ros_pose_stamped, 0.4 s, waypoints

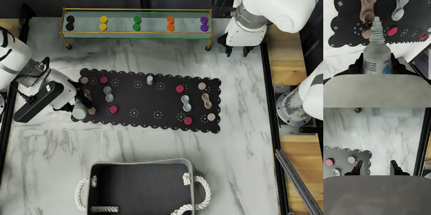R 136 -306 173, 0 0 -100, 2 -100 0, 44. L -21 182 71, -36 -64 -67, 40 -76 51, 44. Camera -340 -81 978, 34 1 -94, 1 -100 -1
right_pose: {position: {x: 0.1356, y: -0.3059, z: 0.1734}, orientation: {x: -1.000, y: -0.012, z: 0.002, w: 0.002}}
right_gripper: {position: 0.0443}
left_pose: {position: {x: -0.0215, y: 0.1816, z: 0.0709}, orientation: {x: 0.905, y: 0.133, z: -0.247, w: 0.320}}
left_gripper: {position: 0.0438}

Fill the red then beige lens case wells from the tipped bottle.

right_pose: {position: {x: 0.1356, y: -0.3059, z: 0.1734}, orientation: {x: -1.000, y: -0.012, z: 0.002, w: 0.001}}
right_gripper: {position: 0.0450}
left_pose: {position: {x: -0.0401, y: 0.1762, z: 0.0717}, orientation: {x: 0.905, y: 0.130, z: -0.248, w: 0.319}}
left_gripper: {position: 0.0332}
